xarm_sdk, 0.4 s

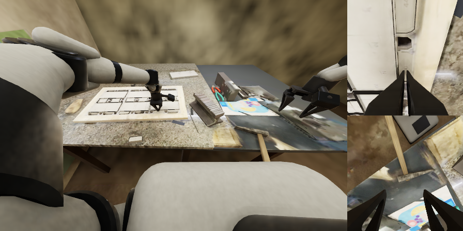R 346 -420 195, -13 9 -99, 58 82 0, 64. L 537 159 39, -1 0 -100, -100 -5 1, 3. Base. Camera 63 59 468, 70 0 -72, -1 -100 0
right.set_servo_cartesian([346.2, -420.4, 194.7, -180.0, -9.3, 144.6])
right.set_gripper_position(606)
left.set_servo_cartesian([536.5, 159.0, 39.2, 179.2, -0.1, -87.3])
left.set_gripper_position(31)
base.move(0.0, 0.0, 0.0)

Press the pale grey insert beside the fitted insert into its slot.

right.set_servo_cartesian([346.3, -420.6, 194.9, -180.0, -9.3, 144.6])
right.set_gripper_position(616)
left.set_servo_cartesian([537.1, 156.7, 32.4, 179.8, -0.2, -87.5])
left.set_gripper_position(41)
base.move(-0.1, -0.1, 0.0)
